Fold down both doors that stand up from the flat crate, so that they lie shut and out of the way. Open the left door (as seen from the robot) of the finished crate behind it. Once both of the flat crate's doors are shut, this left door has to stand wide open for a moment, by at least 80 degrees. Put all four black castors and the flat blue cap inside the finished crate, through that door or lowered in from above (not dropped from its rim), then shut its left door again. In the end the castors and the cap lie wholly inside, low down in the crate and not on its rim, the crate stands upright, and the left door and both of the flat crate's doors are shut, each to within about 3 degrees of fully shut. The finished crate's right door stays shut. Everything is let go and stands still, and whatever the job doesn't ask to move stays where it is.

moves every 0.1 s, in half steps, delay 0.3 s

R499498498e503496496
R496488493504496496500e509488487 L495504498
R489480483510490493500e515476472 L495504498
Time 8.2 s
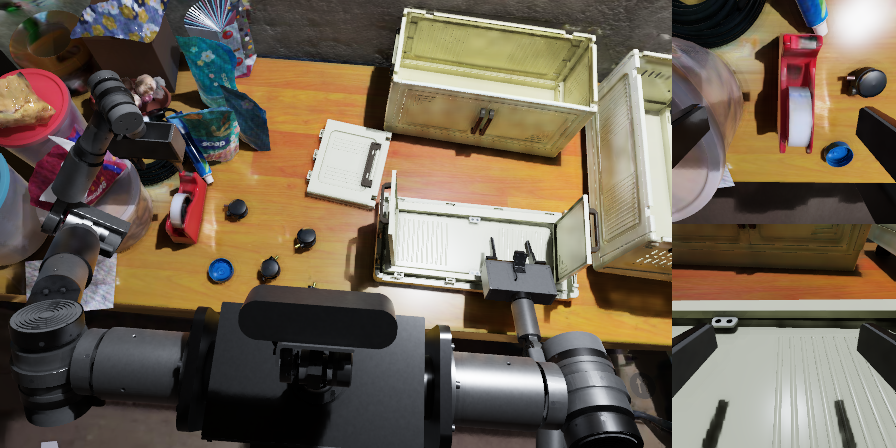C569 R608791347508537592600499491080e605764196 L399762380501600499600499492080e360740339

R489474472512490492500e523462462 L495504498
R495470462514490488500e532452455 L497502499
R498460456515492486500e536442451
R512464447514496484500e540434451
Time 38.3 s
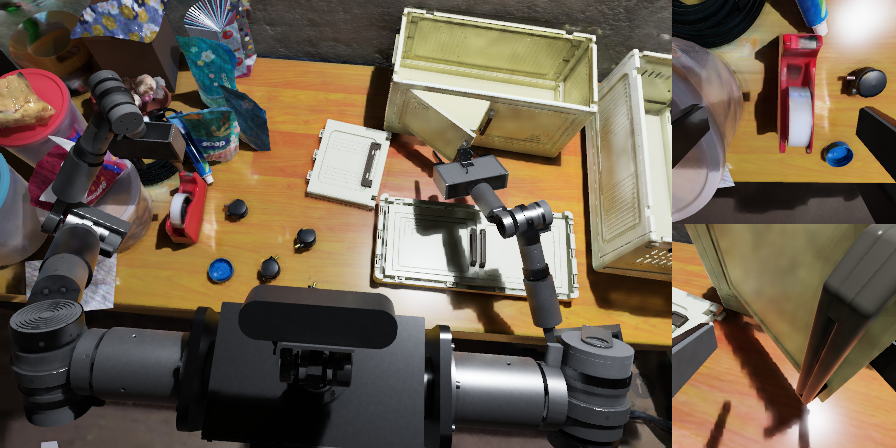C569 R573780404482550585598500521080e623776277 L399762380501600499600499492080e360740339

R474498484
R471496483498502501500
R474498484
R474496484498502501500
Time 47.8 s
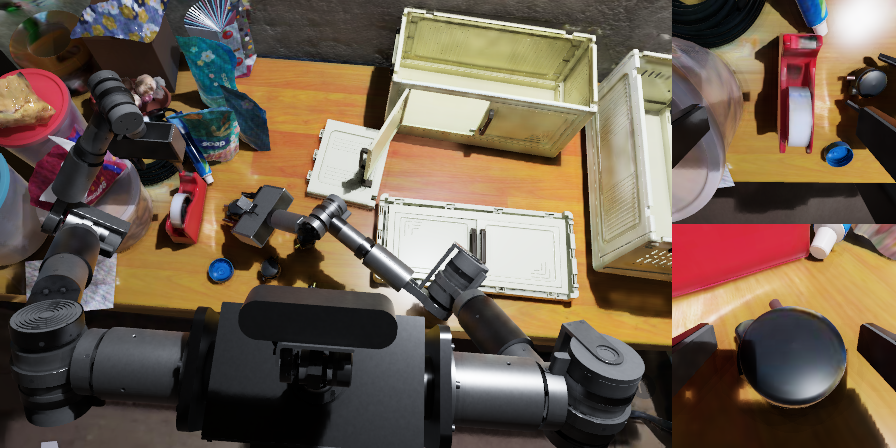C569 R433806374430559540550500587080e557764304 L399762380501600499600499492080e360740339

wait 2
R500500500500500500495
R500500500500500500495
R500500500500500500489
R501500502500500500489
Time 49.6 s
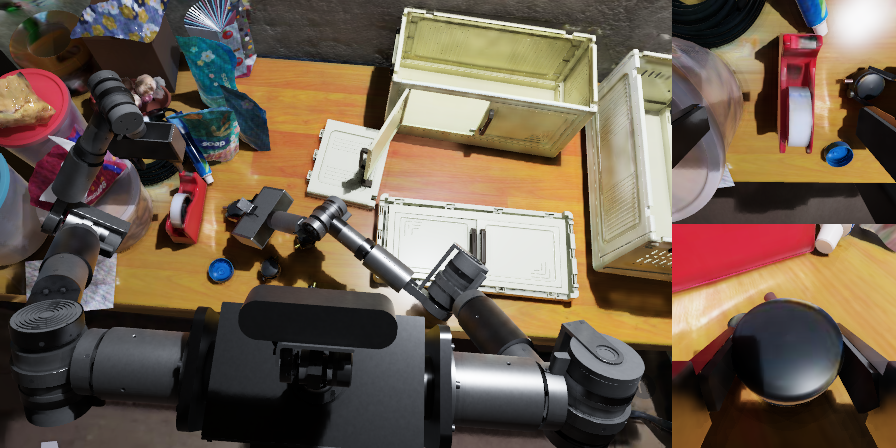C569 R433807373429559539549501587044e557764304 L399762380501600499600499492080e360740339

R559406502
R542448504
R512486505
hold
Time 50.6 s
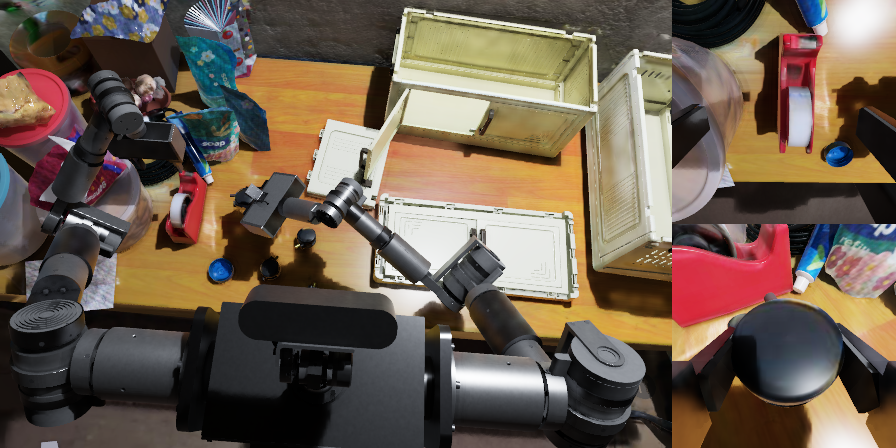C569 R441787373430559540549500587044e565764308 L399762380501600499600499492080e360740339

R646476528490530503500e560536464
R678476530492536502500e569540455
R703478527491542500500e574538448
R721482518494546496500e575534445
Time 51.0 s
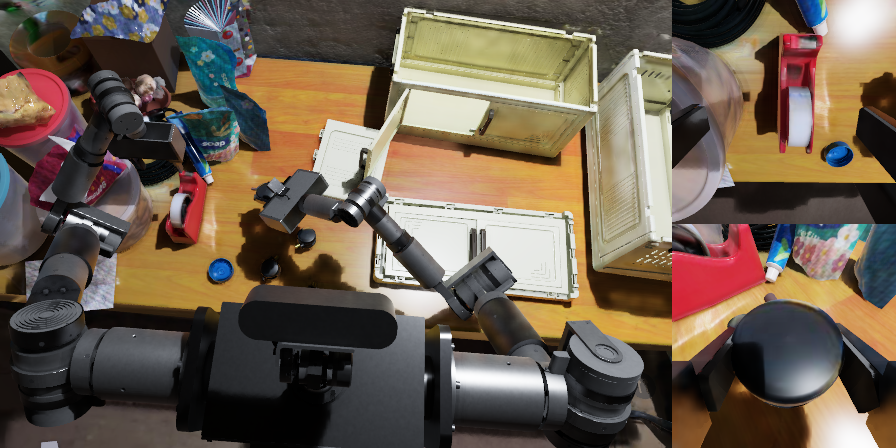C569 R455783375433560544557505582044e570768305 L399762380501600499600499492080e360740339

R724484507496546496500e575530443
R711486494497544495500e569524446
R682488484499540494500e559516453
R638492481499530494500e544510463
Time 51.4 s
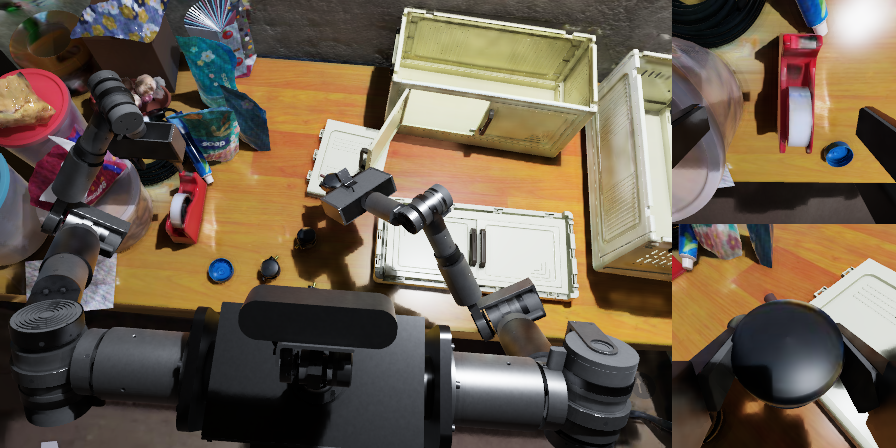C569 R502777381452564560582508557043e586776293 L399762380501600499600499492080e360740339

R581494487500518496500e525506479
R530498494500508500500e511502490
R506500499
hold
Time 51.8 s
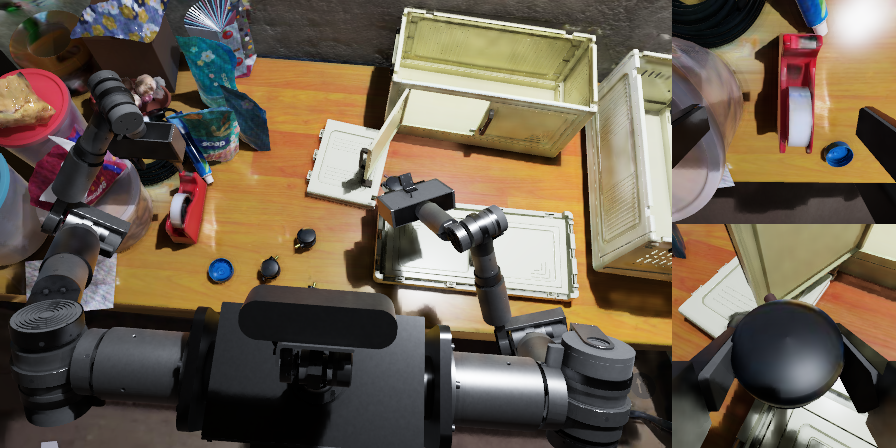C569 R535775378470566569593506535043e597779285 L399762380501600499600499492080e360740339

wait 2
R503502505e499500503
R507504523500504500500e497498508
R514506547501512502500e495494518
R520510568502516504500e495492525
R527514587502518504500e491488531
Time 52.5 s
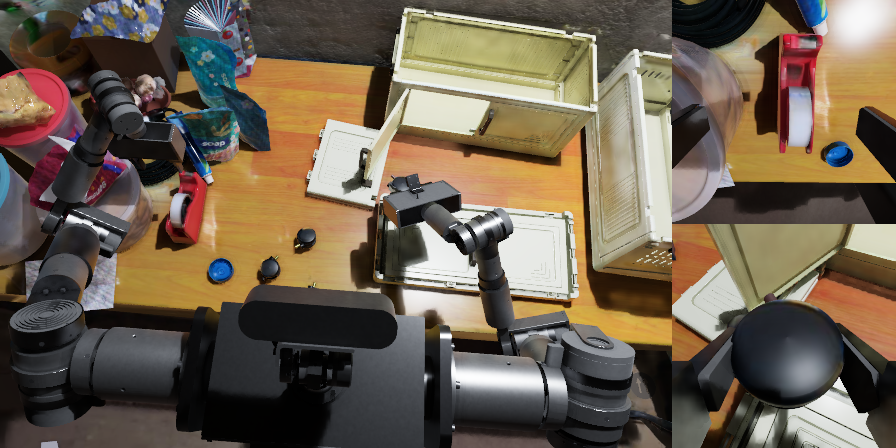C569 R539775378473567570595505531043e598780284 L399762380501600499600499492080e360740339

R536518600503522501500e487486538
R542520611503524501500e485482543
R546524616504526503500e485478547
R552526619506526499500e485476547
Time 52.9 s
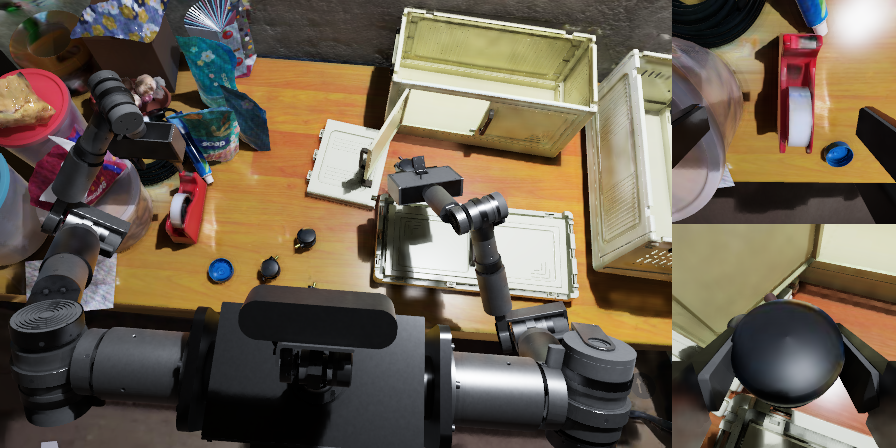C569 R544777392480565573598507520043e597778288 L399762380501600499600499492080e360740339

R556528617507524496500e483472551
R557530615505524497500e482470554
R559532609506522495500e482466554
R555530602507518492500e481464552
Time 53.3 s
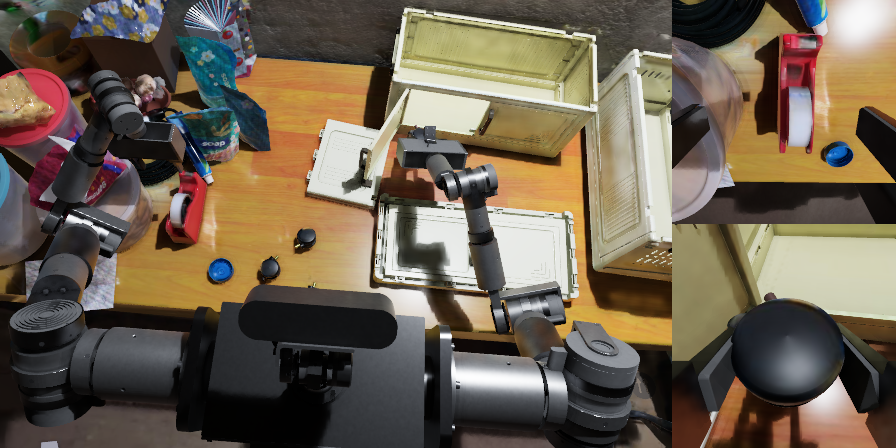C569 R557784420497562579600507498043e594773299 L399762380501600499600499492080e360740339

R551532591506516490500e483462551
R547530582506514490500e482462549
R543526573506510490500e482462545
R535526563505506491500e483462542
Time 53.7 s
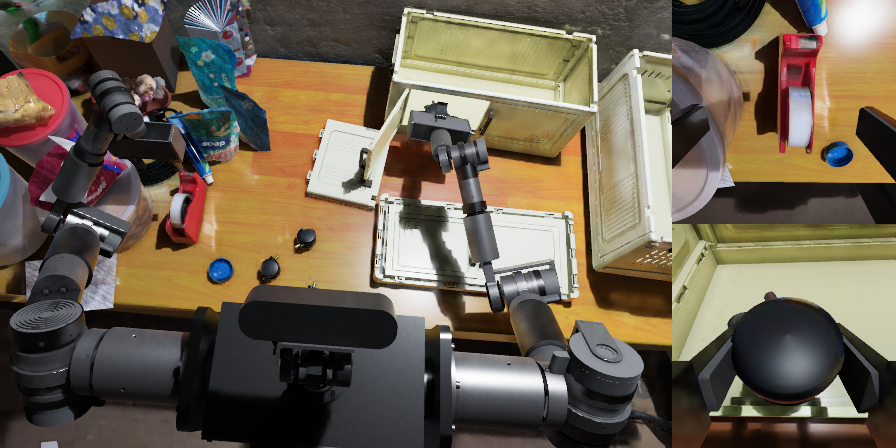C569 R570791443513557581598503482043e590766309 L399762380501600499600499492080e360740339

R530526552504504489500e485464537
R526520543504502489500e486466534
R517518534503500492500e487470529
R513518527502500495500e489472523
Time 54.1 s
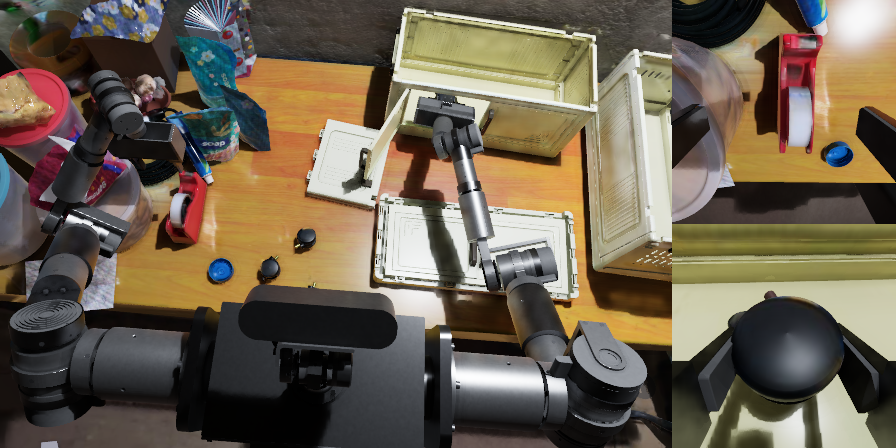C569 R579797458523552583597497475043e587759318 L399762380501600499600499492080e360740339

R510514520500498496500e491478518
R506508513e493484512
R504504507501500497500e495490509
Re497496504
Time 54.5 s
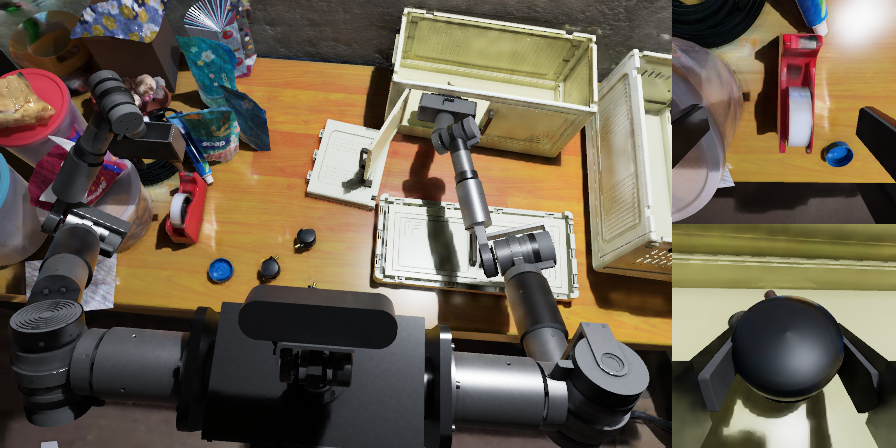C569 R583802465526548584596492475043e584753324 L399762380501600499600499492080e360740339

hold
hold
hold
hold
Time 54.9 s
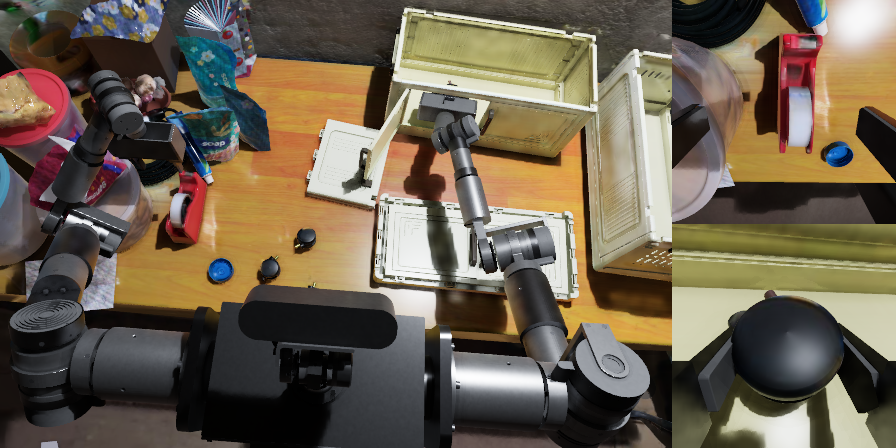C569 R584802466526548584596490475043e584751325 L399762380501600499600499492080e360740339

R500500500500500500514
R500500500500500500513
hold
hold
hold
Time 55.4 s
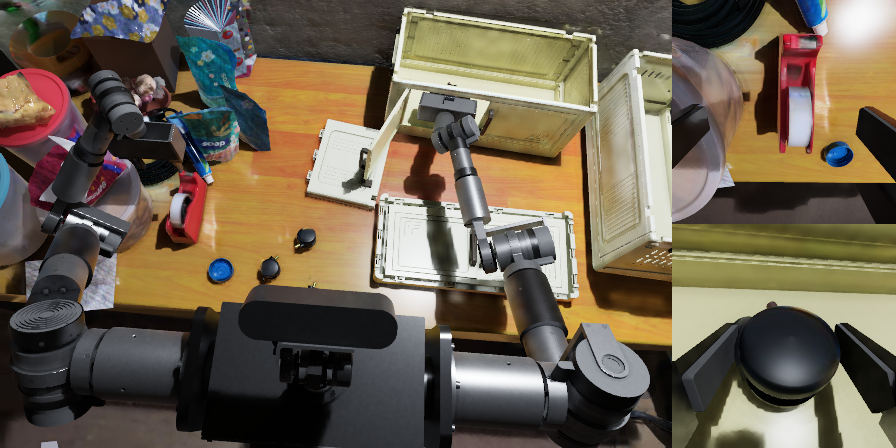C569 R584802466526548584596490475054e584751325 L399762380501600499600499492080e360740339

hold
R496488487
R491474473
R475466463497494513500
R460462455495488525500
R459458453496490529500
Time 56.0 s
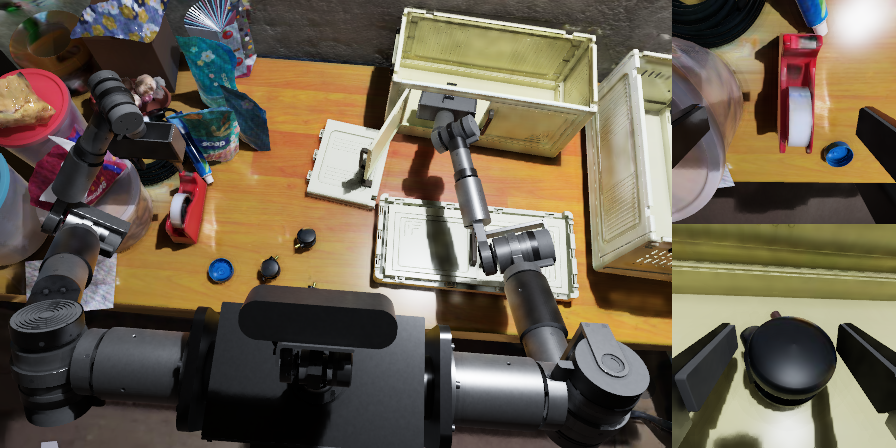C569 R583800466526547584596490476056e584752324 L399762380501600499600499492080e360740339

R460458455495490527500
R479476475498494514500
R499496494
hold
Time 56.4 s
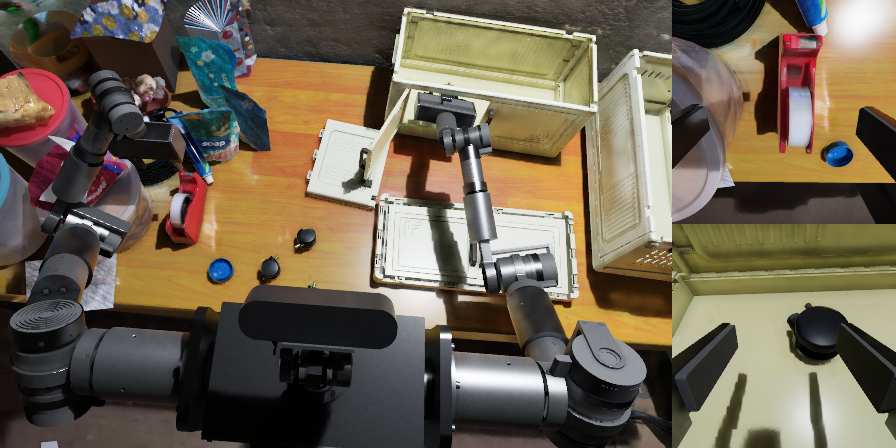C569 R573790456510554584598506484056e588761316 L399762380501600499600499492080e360740339

hold
hold
R496502493497498499500e503502496
R488504475497496499500e504512485
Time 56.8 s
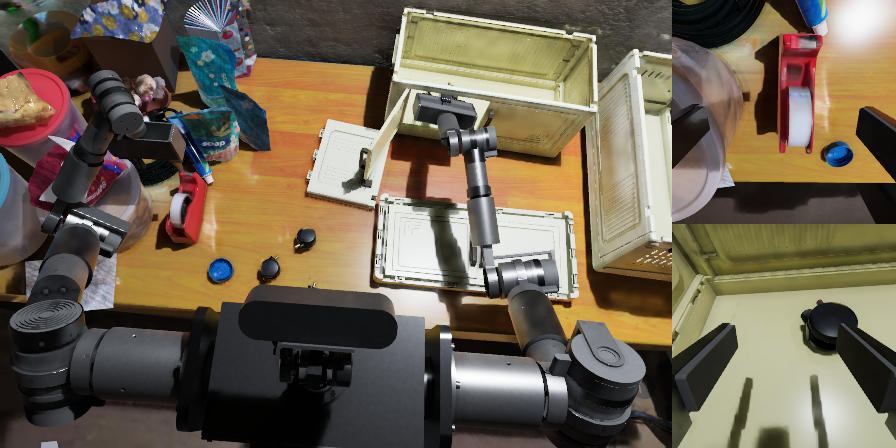C569 R571788454507554584598510485056e589763314 L399762380501600499600499492080e360740339

R473506451496492497500e504528467
R456514424492486497500e505538451
R444516400492482497500e505544437
R437514382491478495500e507548428
R431516365488474495500e506546421
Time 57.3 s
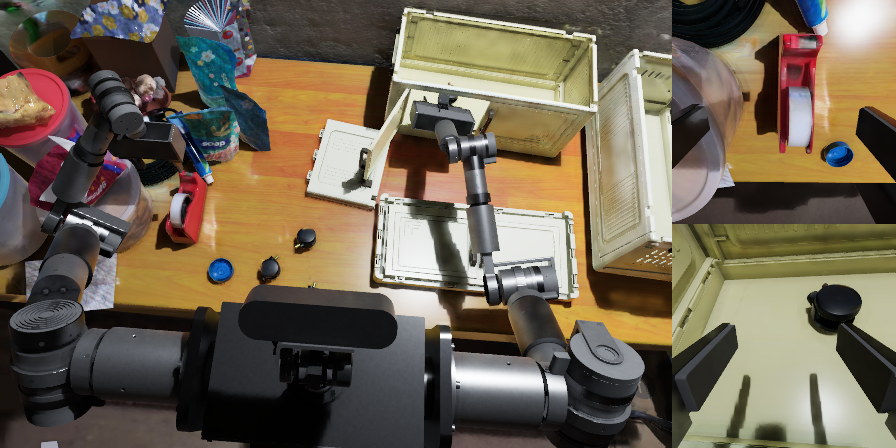C569 R569789448505556583599509488056e589765311 L399762380501600499600499492080e360740339

R427510357491474495500e506542417
R431506356492474497500e507538419
R437504359491474495500e507530423
R450500377494478496500e506524435
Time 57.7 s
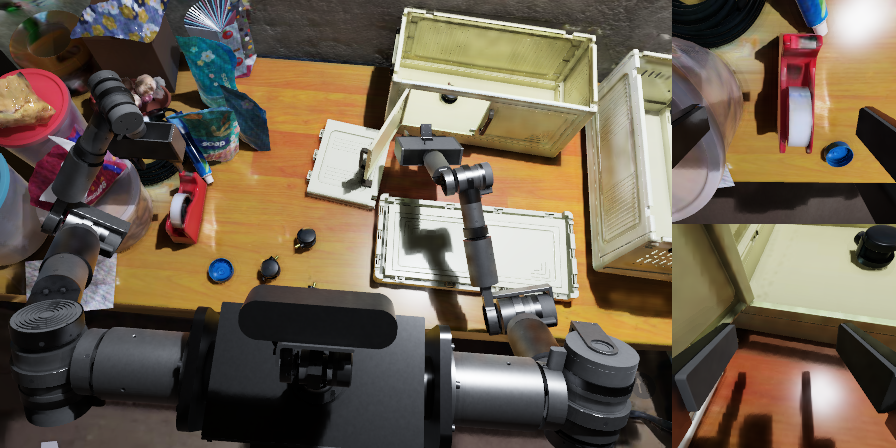C569 R553791420492563577600505507056e590775295 L399762380501600499600499492080e360740339

R462498405496482497500e504516449
R481502443496490497500e503510470
R492500479e501504488
hold
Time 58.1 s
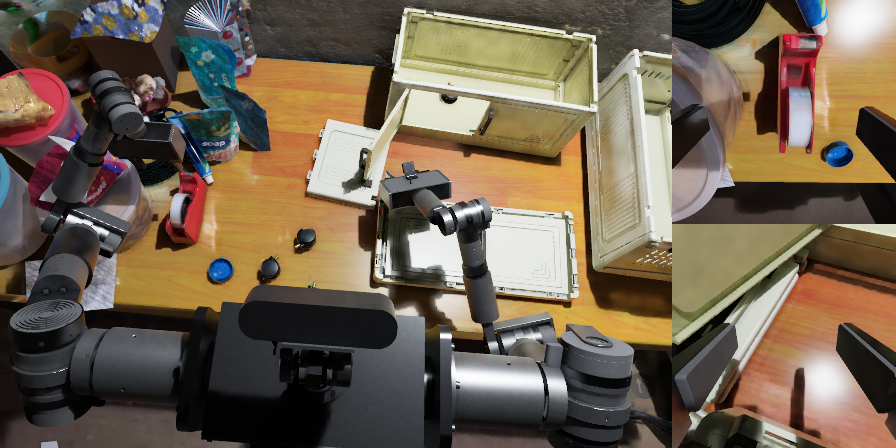C569 R540791393480567571597503524056e591781281 L399762380501600499600499492080e360740339

hold
hold
hold
R479502497501496502500e496500500
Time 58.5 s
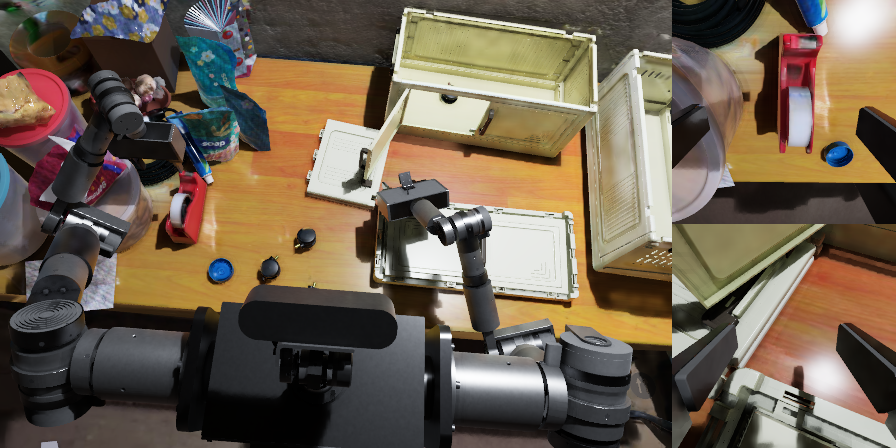C569 R539792388479568570596503527056e591782278 L399762380501600499600499492080e360740339

R419508489500484504500e480500505
R342514473501468506500e458496514
R277514450504456507500e438494519
R238512422504450507500e423488525
R224506393504444507500e415482526
R230502370507442505500e414478525
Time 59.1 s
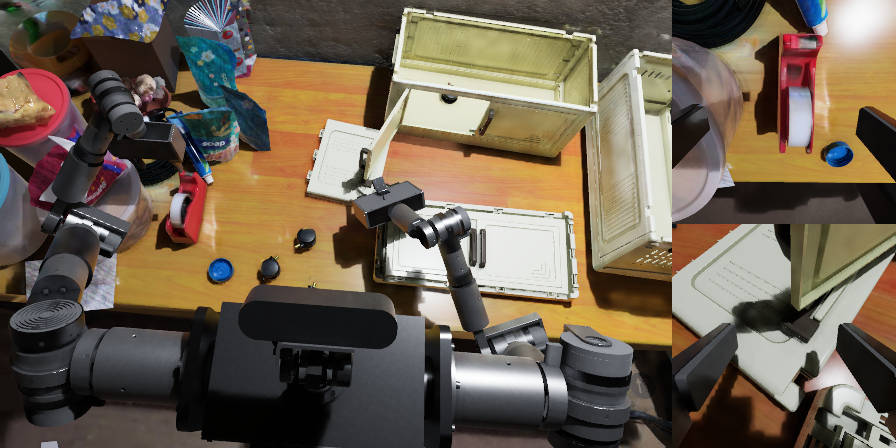C569 R521794384468567567592505539056e587782278 L399762380501600499600499492080e360740339

R256504358510446502500e417476521
R292504355512452501500e425474519
R338504370510460502500e438476515
R388506399508470498500e453480510
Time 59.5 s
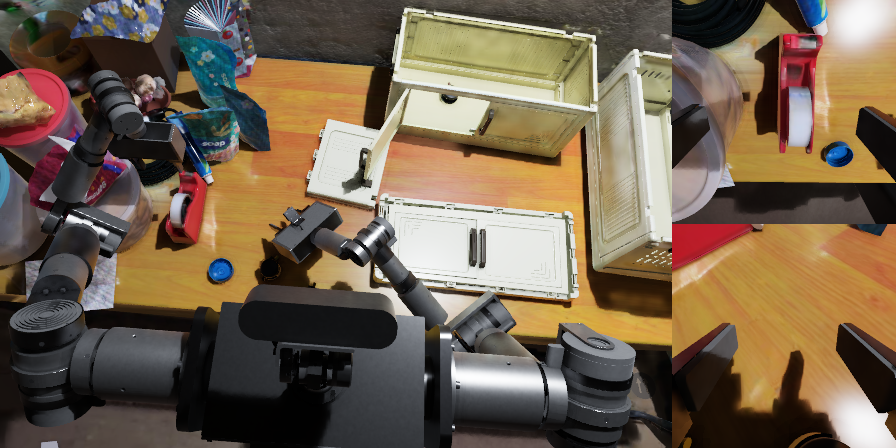C569 R465796363441563551569507572056e571779283 L399762380501600499600499492080e360740339

R438502442506482499500e470486506
R476498478503494501500e490494503
R496502497
hold
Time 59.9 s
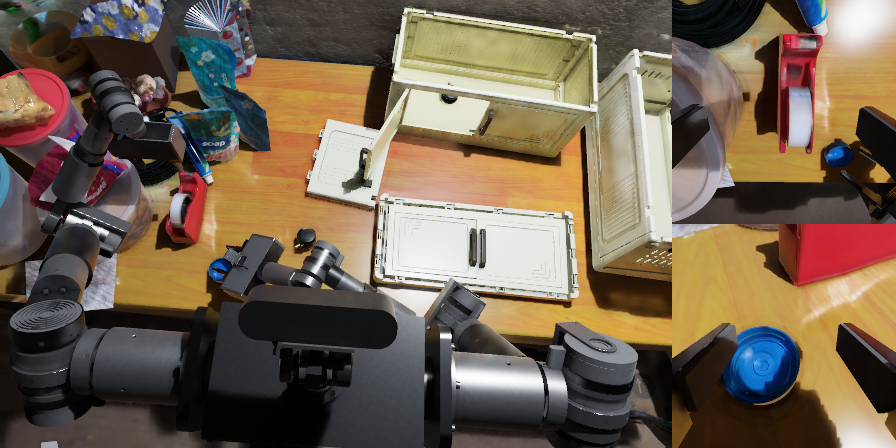C569 R429798336428560535544501590056e558774286 L399762380501600499600499492080e360740339

hold
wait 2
R498508496500500500523
R496516496500500500523
R496518496500500500505
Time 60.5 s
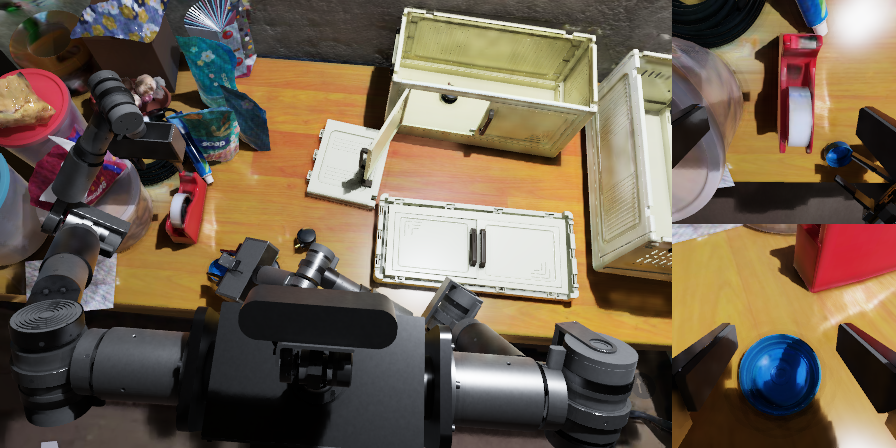C569 R426797334426559534542500591056e557774286 L399762380501600499600499492080e360740339

R496514496e490504476
R496514497e489506472
R498514496
R499514498
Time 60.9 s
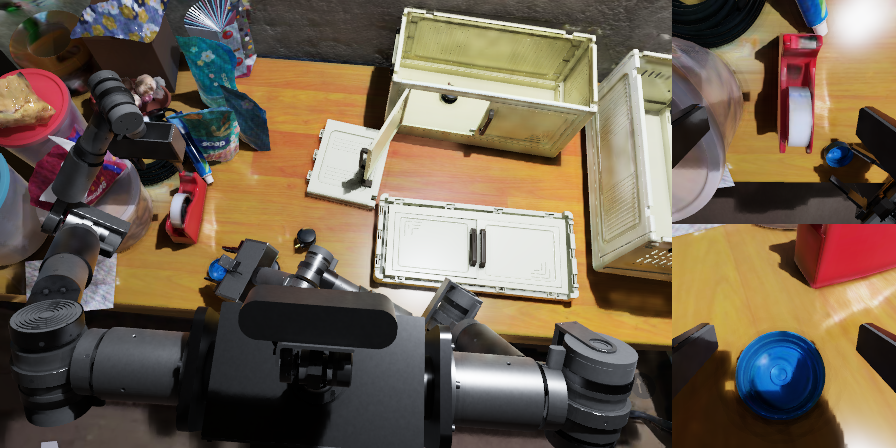C569 R426800334426558534542500591079e557774286 L399762380501600499600499492080e360740339

R500514500
R500512500
R500510500e493504481
R500508500e492504479
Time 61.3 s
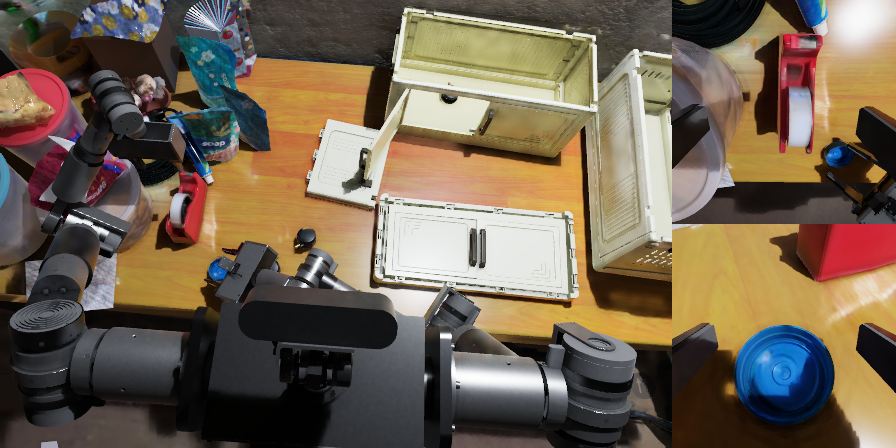C569 R425803333426558534542500591079e556775282 L399762380501600499600499492080e360740339

R500508496
R499508498
R500506500
R500506500
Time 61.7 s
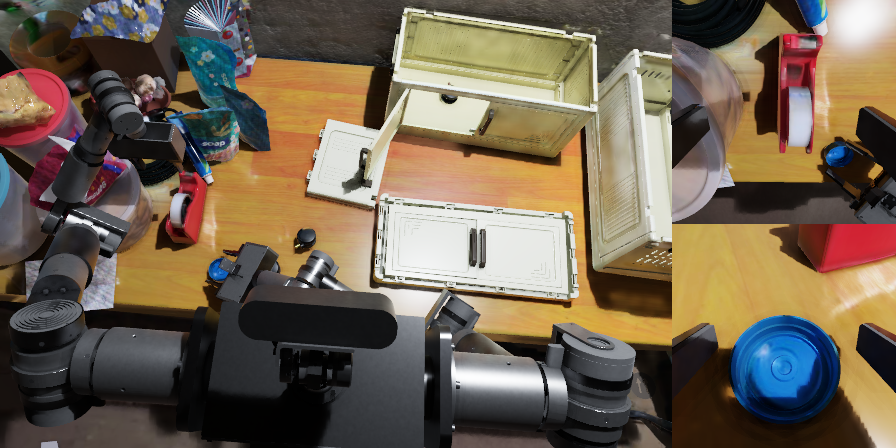C569 R425805333426559534542500591079e555775280 L399762380501600499600499492080e360740339

R500506500
R500506500
R499506498e493502486
R500508500e495502485
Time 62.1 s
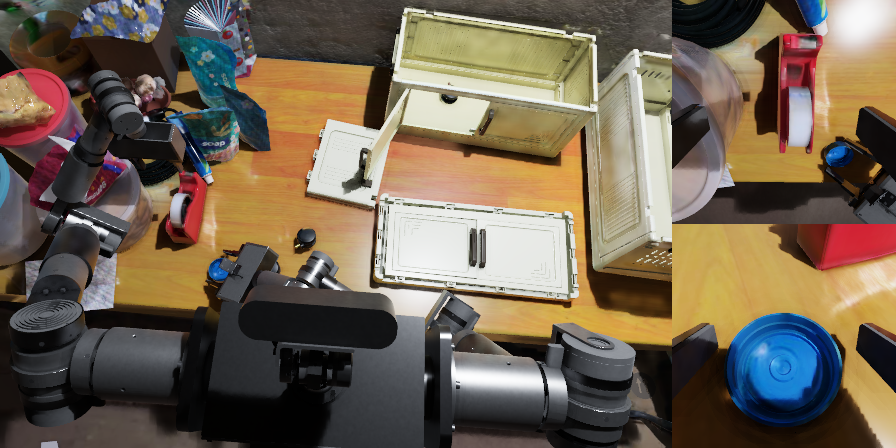C569 R425806333426558534542500591079e555775279 L399762380501600499600499492080e360740339

R501508497
R500506500
R500506500
R500506500
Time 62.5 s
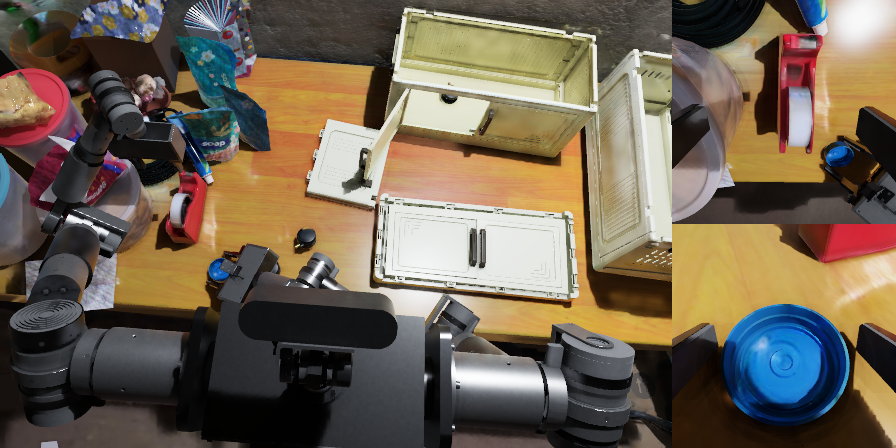C569 R425808333426559534542500591079e555776277 L399762380501600499600499492080e360740339

hold
hold
hold
hold
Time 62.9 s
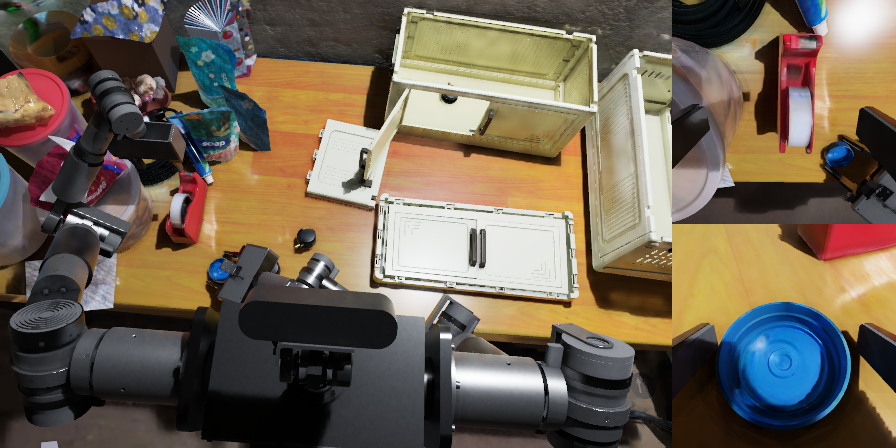C569 R425808333426558534542500591079e555776277 L399762380501600499600499492080e360740339

R500500500500500500495
R500500500500500500495
R500500500500500500489
R500500500500500500489
R500500500500500500489
R500500500500500500489
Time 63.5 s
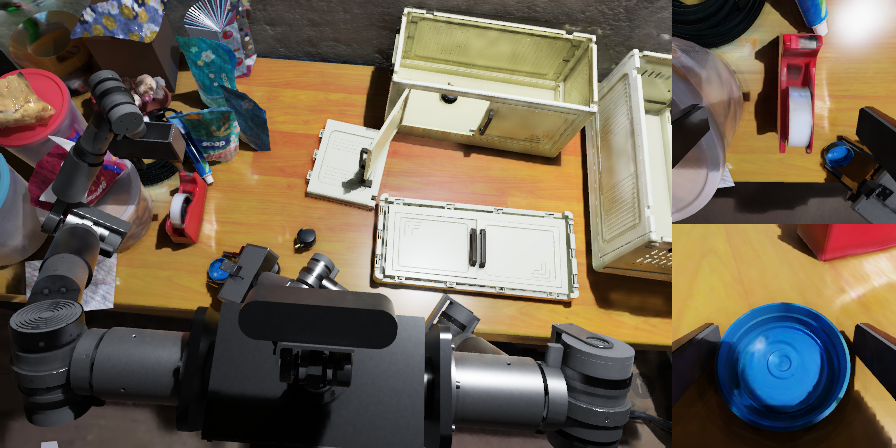C569 R425808334426558534542500591070e555776277 L399762380501600499600499492080e360740339

R500500500500500500489
R500500500500500500495
R500500500500500500495
R504456500500500500495
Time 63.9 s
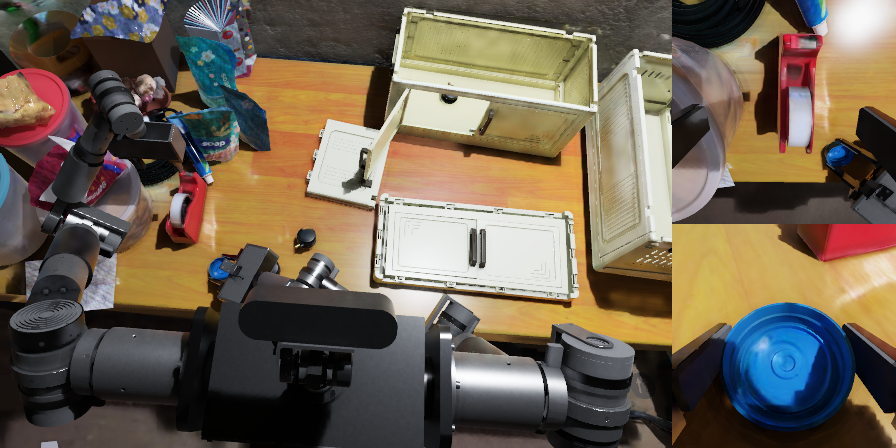C569 R425808334426558534542500591060e555776277 L399762380501600499600499492080e360740339

R508416503500500500505
R531404514
R555404522
R537448517e525498532
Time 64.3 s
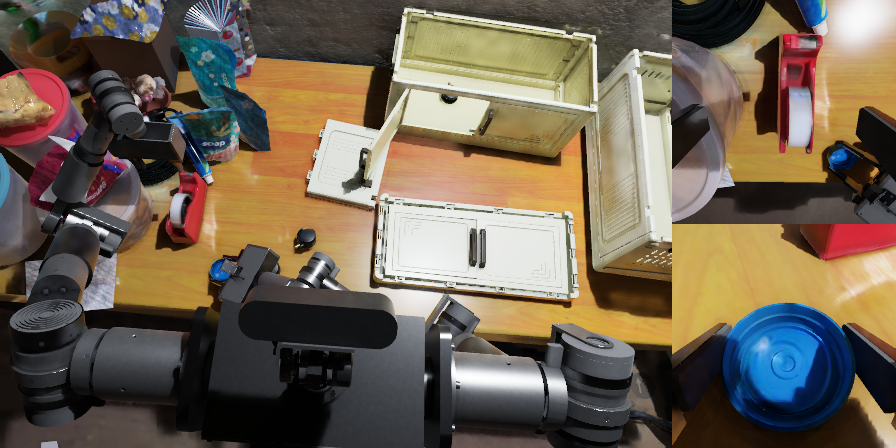C569 R426804332427560533541500591060e555776278 L399762380501600499600499492080e360740339

R511486508e512498521
R504500503
hold
hold
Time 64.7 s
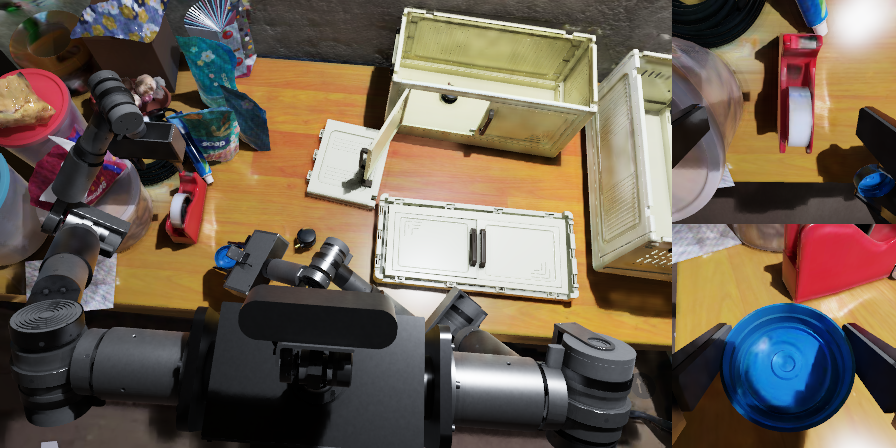C569 R432788335426558534542500591060e558775282 L399762380501600499600499492080e360740339

hold
R513502513497502499500e504500504
R555504549492512497500e522506505
R614508591487526497500e547512506
R668510622484536499500e572518507
R718510640481544498500e589518505
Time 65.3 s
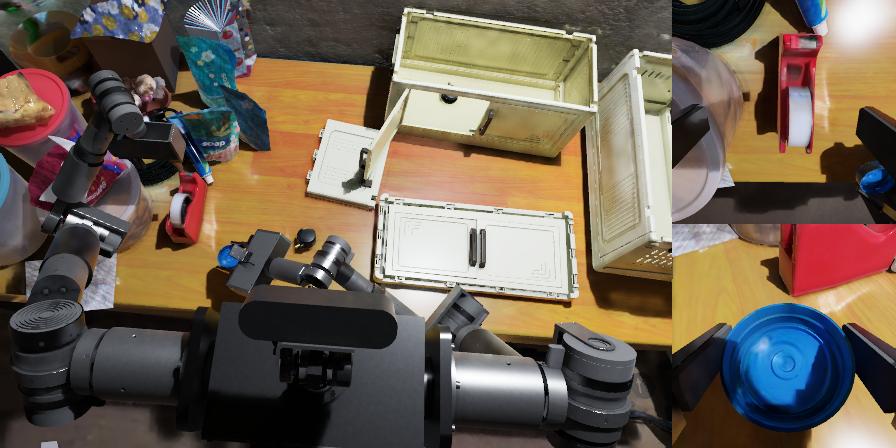C569 R436789337427560534543502590060e560776283 L399762380501600499600499492080e360740339

R756504639483550497500e600516504
R778494626485552496500e607512500
R785484602489550496500e606506499
R770474576494546496500e602500494
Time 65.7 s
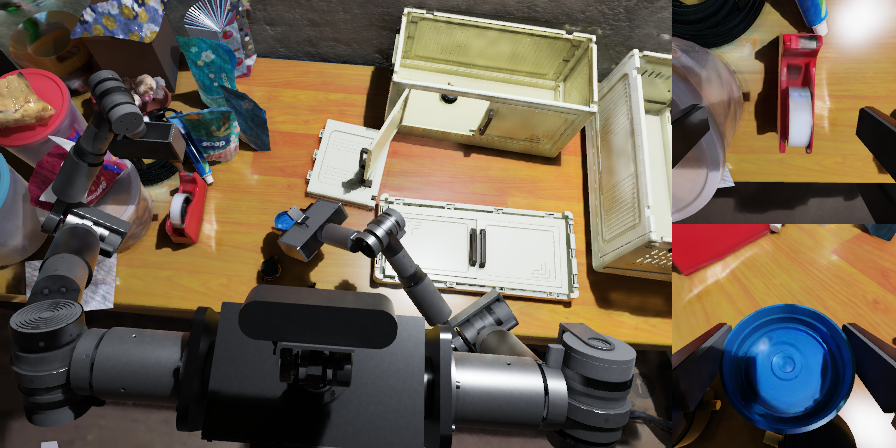C569 R474790363439566545566511574060e574778285 L399762380501600499600499492080e360740339

R736474548495540494500e589496494
R681472529499532494500e569494495
R607480514501518497500e542496495
R542494504500506500500e516498496
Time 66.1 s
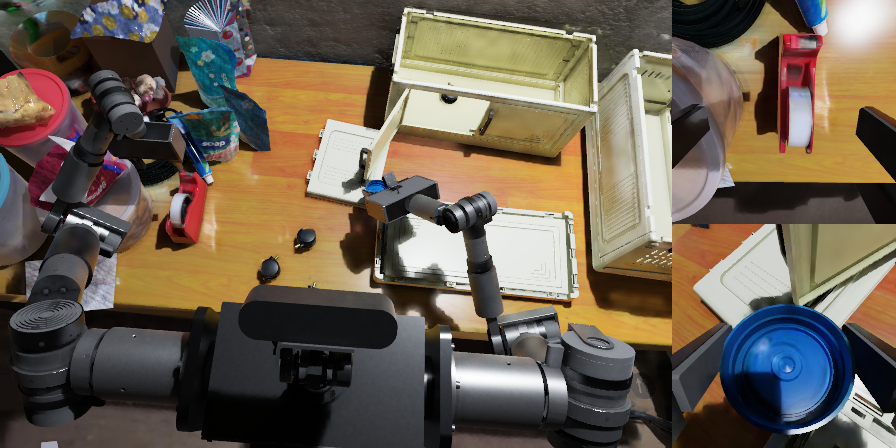C569 R531786382459571557588514545060e594780285 L399762380501600499600499492080e360740339

R509498500
R500500500
hold
hold
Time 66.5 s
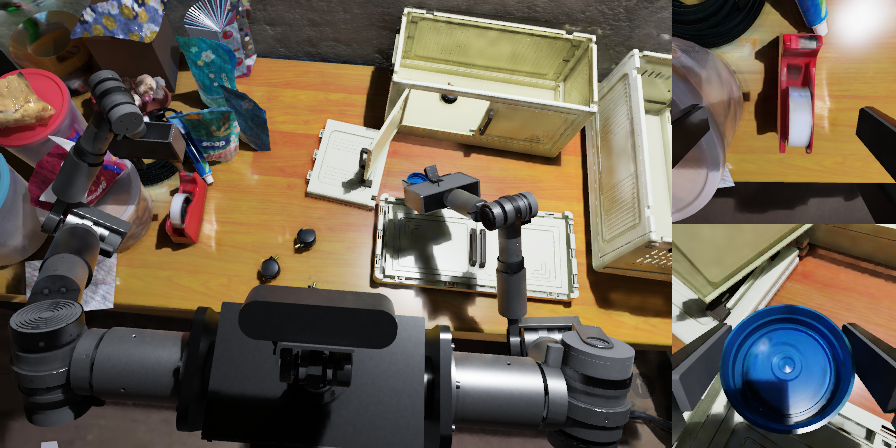C569 R550783385467572561593513535060e603779284 L399762380501600499600499492080e360740339

R501500506e499500503
R505500524503502501500e495498509
R508500547504504503500e493494517
R509502567504506503500e489490528
R513504585504508504500e486488536
R516506599507508505500e484484539
R521510610507508505500e482480545
